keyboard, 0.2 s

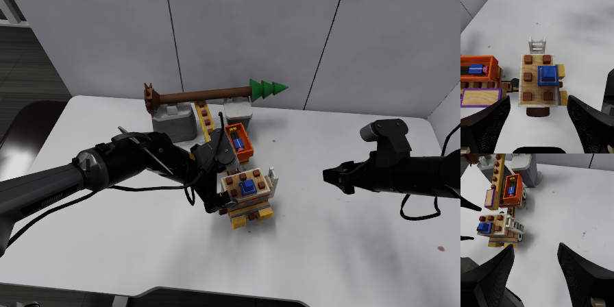R 215 475 289, -44 75 49, 89 30 34, 60. L -9 537 295, 55 82 17, 30 0 -95, 82. Camera 697, 0 82 57, 100 0 0

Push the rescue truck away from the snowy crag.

L> x1
